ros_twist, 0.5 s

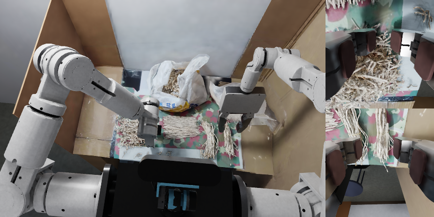R 359 -270 132, -23 -4 -97, 1 -100 4, 70. L 311 91 18, 0 0 -100, -100 3 0, 35. Camera -27 34 1266, 38 1 -93, 8 -100 2

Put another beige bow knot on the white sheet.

right_twist: {linear: {x: 0.000, y: 0.000, z: 0.000}, angular: {x: 0.00, y: 0.00, z: 0.00}}
right_gripper: {position: 0.070}
left_twist: {linear: {x: 0.001, y: -0.001, z: 0.046}, angular: {x: 0.00, y: 0.00, z: 0.00}}
left_gripper: {position: 0.034}
